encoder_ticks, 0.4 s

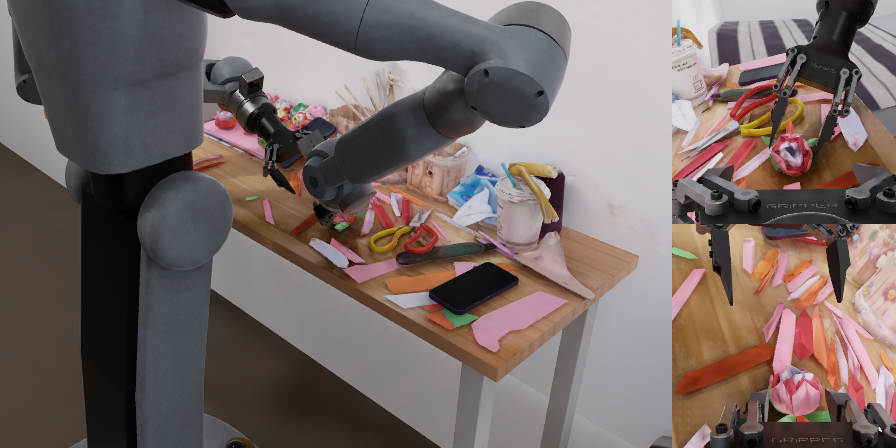R joints -6 32 -96 119 32 -13 30, 340 -79 27, 56 53 -64, 83 -37 42, 48. L joints 62 -55 -3 -92 -5 -8 65, 345 -9 64, -4 -91 -42, -97 13 -19, 101. Camera -479 -906 662, 61 62 -49, 72 -70 0
1985,2417,957,3400,2418,1895,2388,48,2758,1419,2011,1007,1986,1952,2792,101

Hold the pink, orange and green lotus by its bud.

2038,2299,923,3453,2369,1959,2285,49,2758,1419,2011,1007,1986,1952,2792,102
